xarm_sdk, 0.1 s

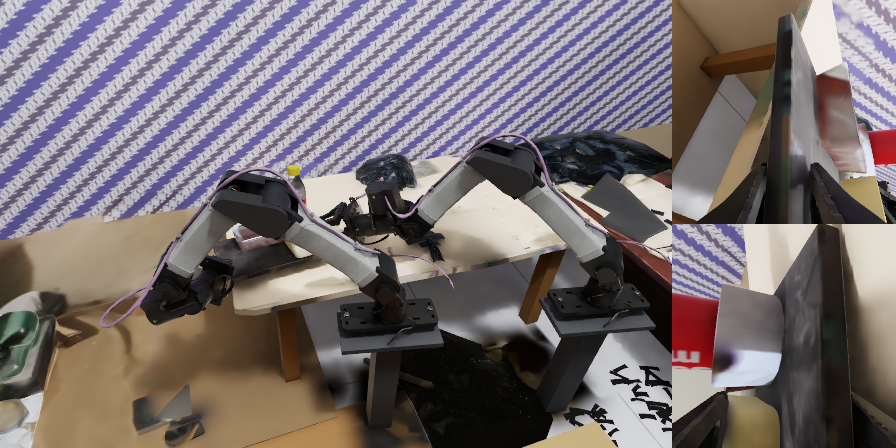R 286 338 37, 35 87 -35, -5 -36 -93, 61. L 177 580 31, 89 -24 -38, 30 -31 90, 23. Camera -645 403 782, 79 -8 -61, -10 -100 0
right.set_servo_cartesian([286.3, 338.2, 37.2, -110.8, -4.7, -20.0])
right.set_gripper_position(582)
left.set_servo_cartesian([176.9, 579.9, 30.7, 112.9, -11.8, 70.0])
left.set_gripper_position(215)

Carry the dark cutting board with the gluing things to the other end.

right.set_servo_cartesian([286.8, 338.9, 37.0, -110.9, -4.8, -19.6])
right.set_gripper_position(579)
left.set_servo_cartesian([175.8, 578.2, 26.7, 113.4, -11.8, 69.2])
left.set_gripper_position(162)
